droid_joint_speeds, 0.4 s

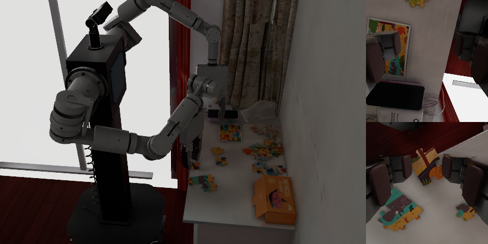R joints 161 -105 37 60 -129 113 -93, 424 -64 22, 0 1 -100, 48 88 1, 60. L joints 142 -108 -87 -66 151 60 82, 500 182 121, 2 -20 -98, -99 -13 1, 102. Camera 539 -1560 1284, -9 82 -56, 99 10 0

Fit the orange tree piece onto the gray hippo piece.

[-0.07, 0.02, -0.03, 0.22, 0.03, 0.09, -0.75, 0.06, 0.00, 0.00, 0.00, 0.00, 0.00, 0.00, 0.00, 0.01]
